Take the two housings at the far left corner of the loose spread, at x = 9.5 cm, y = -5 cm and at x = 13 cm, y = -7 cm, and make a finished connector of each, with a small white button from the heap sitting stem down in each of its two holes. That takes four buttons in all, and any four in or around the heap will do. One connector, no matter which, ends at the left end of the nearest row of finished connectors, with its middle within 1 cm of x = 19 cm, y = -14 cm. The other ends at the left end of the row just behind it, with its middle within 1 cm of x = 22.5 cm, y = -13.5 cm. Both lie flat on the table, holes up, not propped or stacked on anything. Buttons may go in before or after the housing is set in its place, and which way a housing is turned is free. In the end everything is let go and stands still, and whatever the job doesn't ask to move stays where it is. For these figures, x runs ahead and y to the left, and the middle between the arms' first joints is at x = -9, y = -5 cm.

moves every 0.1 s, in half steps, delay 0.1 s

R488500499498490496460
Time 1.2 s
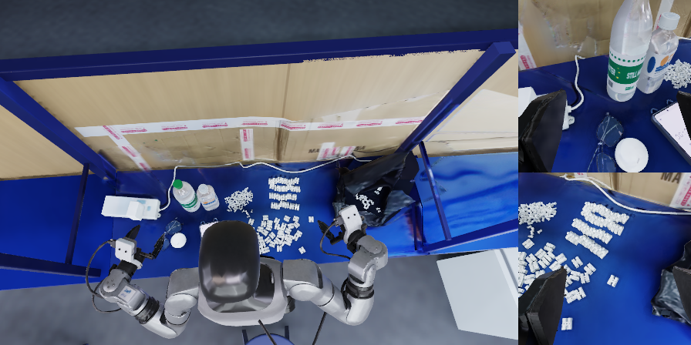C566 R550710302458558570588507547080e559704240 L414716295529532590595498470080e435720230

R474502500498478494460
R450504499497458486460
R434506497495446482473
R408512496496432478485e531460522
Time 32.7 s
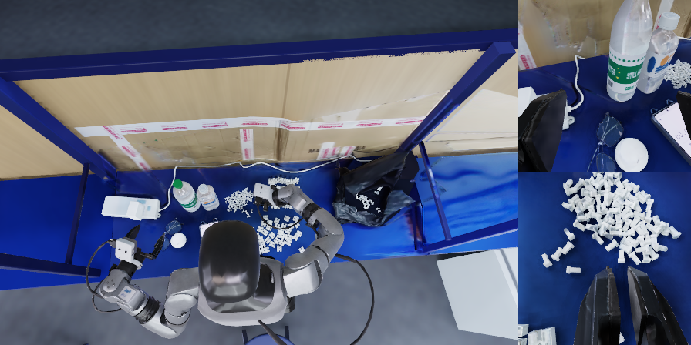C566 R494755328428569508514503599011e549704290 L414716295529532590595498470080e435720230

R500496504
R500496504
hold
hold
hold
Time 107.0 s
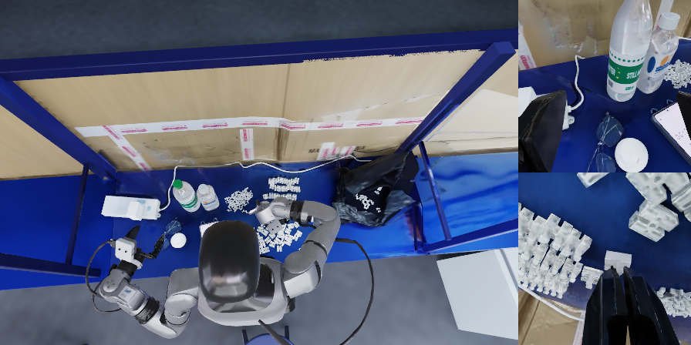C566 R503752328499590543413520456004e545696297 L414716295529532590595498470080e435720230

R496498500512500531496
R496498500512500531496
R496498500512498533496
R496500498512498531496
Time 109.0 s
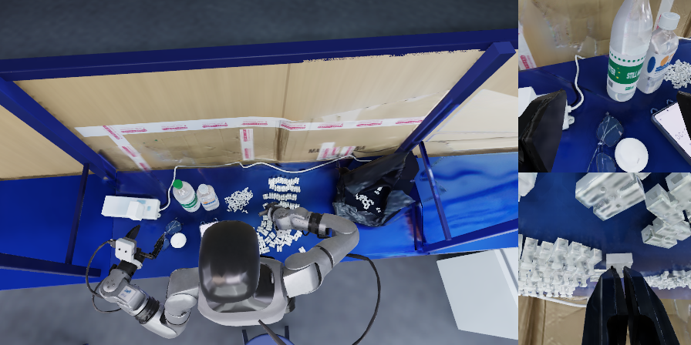C566 R507753327474582550410498456005e557695288 L414716295529532590595498470080e435720230

R502498502
R500496504
R500496504
R498496504
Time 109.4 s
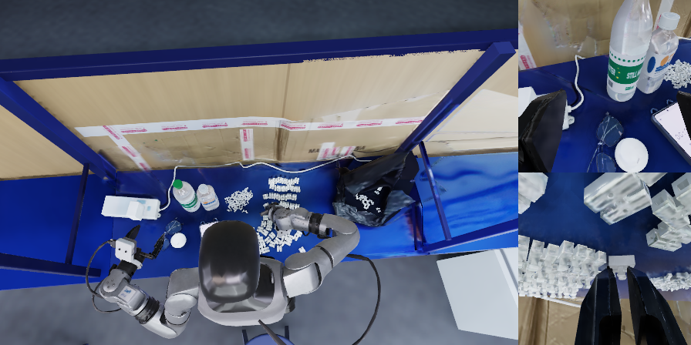C566 R507753327475582551410499457010e557695288 L414716295529532590595498470080e435720230

R500496504
R498496504
R498494502
R500490502
R500486502
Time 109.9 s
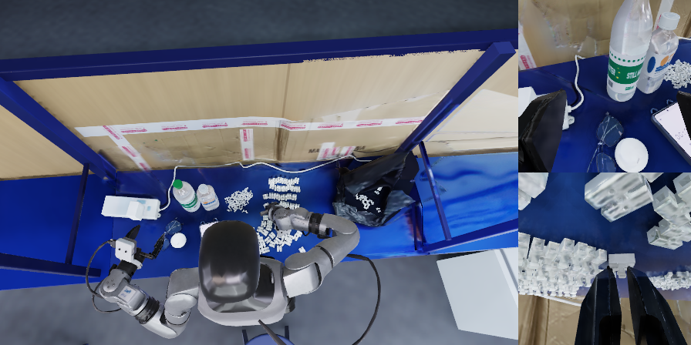C566 R507752327475582551410499457010e557695288 L414716295529532590595498470080e435720230

R502480500
R500478498
R504458494
R508440495
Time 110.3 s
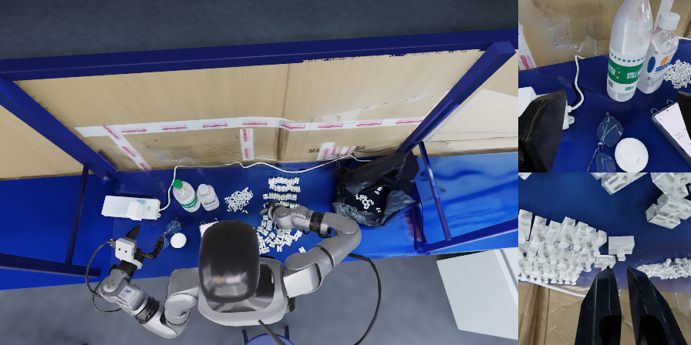C566 R507748328475581553410500457010e558692287 L414716295529532590595498470080e435720230

R537424481
R562422466
R567450461496498504540
R547480461496496506540
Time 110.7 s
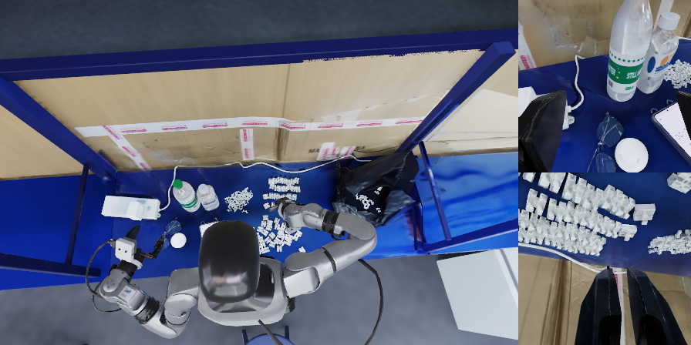C566 R517735326477581554409502458017e564681283 L414716295529532590595498470080e435720230

R521498479498496506540
R508498497500498502537
R500500500500500502524
R504502500498502500510
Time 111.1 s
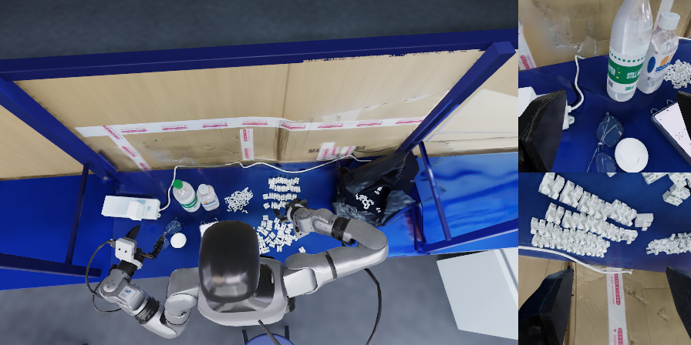C566 R521734322474582552410499457074e567674276 L414716295529532590595498470080e435720230

R504504500
R504504498
R504502500
hold
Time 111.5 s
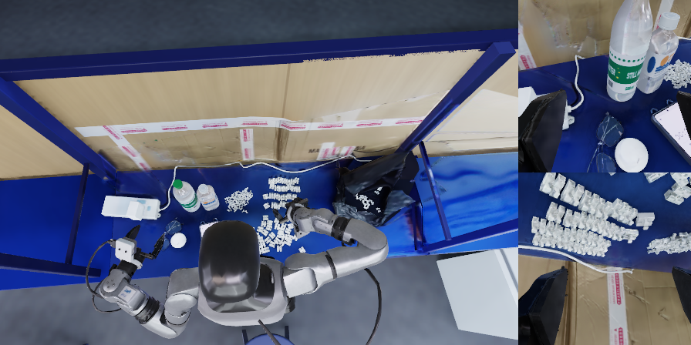C566 R521734323474582552410499457079e567674276 L414716295529532590595498470080e435720230

hold
hold
hold
hold
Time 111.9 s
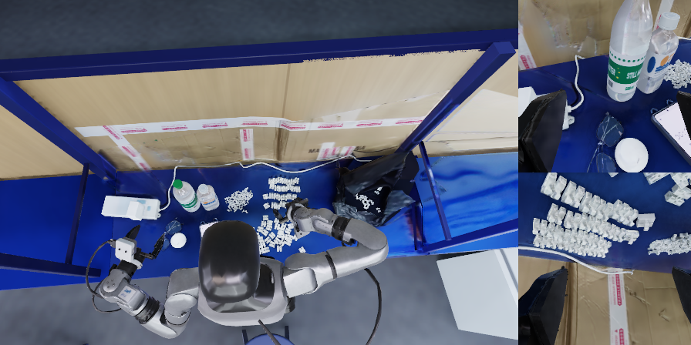C566 R521734323474582551410499457079e567674276 L414716295529532590595498470080e435720230

hold
hold
hold
hold
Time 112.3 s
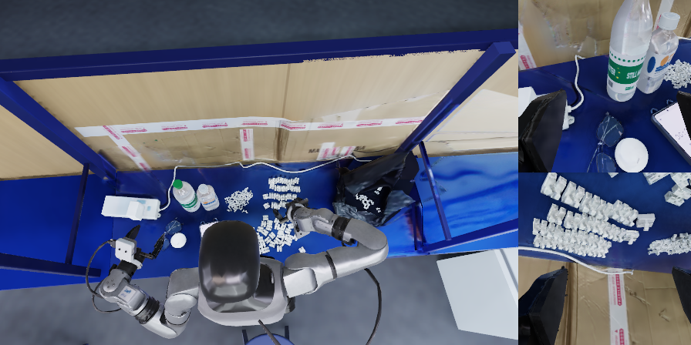C566 R521734323474582551410499457079e567674276 L414716295529532590595498470080e435720230

hold
hold
hold
hold
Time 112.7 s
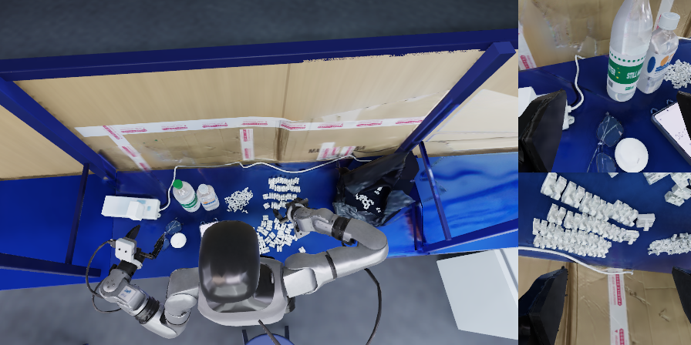C566 R521734323474582551410499457079e567674276 L414716295529532590595498470080e435720230

hold
hold
hold
hold
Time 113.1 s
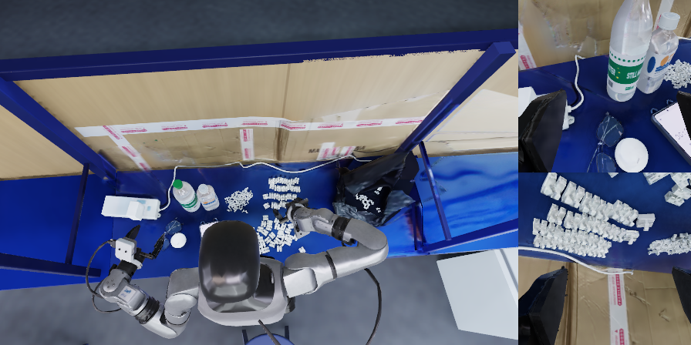C566 R521734323474582551410499457079e567674276 L414716295529532590595498470080e435720230

done
